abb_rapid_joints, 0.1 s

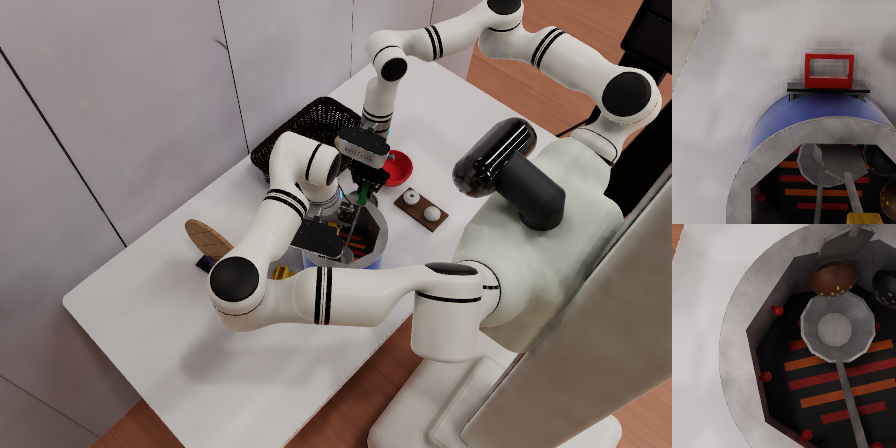R joints 86 87 37 66 -81 74 -47, 343 -29 184, -5 18 -98, 97 23 -1, 18. L joints -60 -59 -56 -111 88 -74 174, 305 114 265, 12 -28 -95, 90 43 -1, 19. Camera -96 540 1202, 36 -39 -85, -74 -68 0
T_ROB_R: MoveAbsJ [86.1,87.2,37.1,65.9,-80.7,74.0,-46.6], vmax, fine, tool0;
T_ROB_R: g_MoveTo 18.0;
T_ROB_L: MoveAbsJ [-60.2,-58.8,-56.2,-111.5,88.0,-74.4,173.6], vmax, fine, tool0;
T_ROB_L: g_MoveTo 18.8;

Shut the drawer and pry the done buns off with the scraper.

T_ROB_R: MoveAbsJ [86.7,88.2,36.9,65.8,-81.0,73.5,-45.5], vmax, fine, tool0;
T_ROB_R: g_MoveTo 0.0;
T_ROB_L: MoveAbsJ [-59.0,-58.5,-56.1,-112.4,88.5,-74.0,173.8], vmax, fine, tool0;
T_ROB_L: g_MoveTo 0.0;
